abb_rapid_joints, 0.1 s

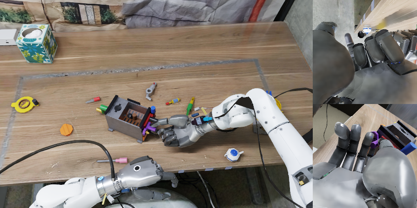R joints -36 -38 -24 -86 91 -73 -3, 443 -27 87, 44 90 -2, -23 9 -97, 14, tips -75 151 231, -75 174 228, -92 134 186, -105 129 163, -107 127 139. L joints 64 39 35 -99 53 -46 13, 236 -73 65, -7 -63 -77, 70 -58 41, 21, tips -70 145 218, -68 177 218, -36 153 135, -15 153 131, 1 157 123. Camera 23 -17 876, 55 -3 -84, -5 -100 0
T_ROB_R: MoveAbsJ [-36.1,-38.5,-24.4,-86.3,90.8,-72.9,-2.7], vmax, fine, tool0;
T_ROB_R: g_MoveTo 14.0;
T_ROB_R: Set_thumb [-74.8,150.9,231.4];
T_ROB_R: Set_index [-75.1,174.3,228.1];
T_ROB_R: Set_middle [-91.8,134.0,185.8];
T_ROB_R: Set_ring [-105.1,129.3,162.5];
T_ROB_R: Set_little [-107.3,127.3,138.9];
T_ROB_L: MoveAbsJ [63.8,38.9,35.3,-99.0,52.5,-45.8,13.4], vmax, fine, tool0;
T_ROB_L: g_MoveTo 21.3;
T_ROB_L: Set_thumb [-69.9,145.0,218.0];
T_ROB_L: Set_index [-68.4,177.3,218.3];
T_ROB_L: Set_middle [-35.6,153.0,135.0];
T_ROB_L: Set_ring [-15.1,153.5,130.7];
T_ROB_L: Set_little [1.2,157.3,123.1];

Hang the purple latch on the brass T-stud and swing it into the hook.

T_ROB_R: MoveAbsJ [-36.1,-38.6,-25.1,-85.9,90.0,-72.7,-1.7], vmax, fine, tool0;
T_ROB_R: g_MoveTo 15.2;
T_ROB_R: Set_ring [-105.0,129.3,162.4];
T_ROB_L: g_MoveTo 23.2;
T_ROB_L: Set_thumb [-69.9,145.1,218.0];
T_ROB_L: Set_index [-68.4,177.2,218.3];
T_ROB_L: Set_middle [-35.6,153.1,134.9];
T_ROB_L: Set_little [1.2,157.2,123.2];
